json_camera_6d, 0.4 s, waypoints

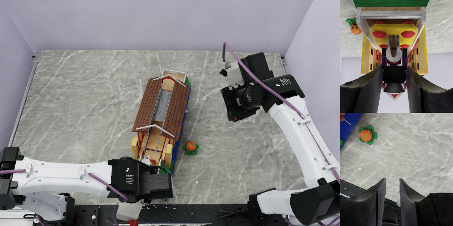R 191 7 862, -25 12 96, 89 -36 28, 19. L -72 163 848, 4 8 100, -98 -21 6, 32. Camera 974, 3 -52 -85
{"right": {"position": [0.191, 0.007, 0.862], "rotation": [-0.377, -0.926, 0.012, 0.891, -0.359, 0.276], "gripper": 0.019}, "left": {"position": [-0.072, 0.163, 0.848], "rotation": [-0.214, 0.975, -0.066, -0.976, -0.210, 0.056], "gripper": 0.032}}

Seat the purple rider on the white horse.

{"right": {"position": [0.191, 0.007, 0.862], "rotation": [-0.377, -0.926, 0.010, 0.891, -0.360, 0.277], "gripper": 0.020}, "left": {"position": [-0.073, 0.165, 0.854], "rotation": [-0.205, 0.976, -0.072, -0.978, -0.201, 0.060], "gripper": 0.000}}
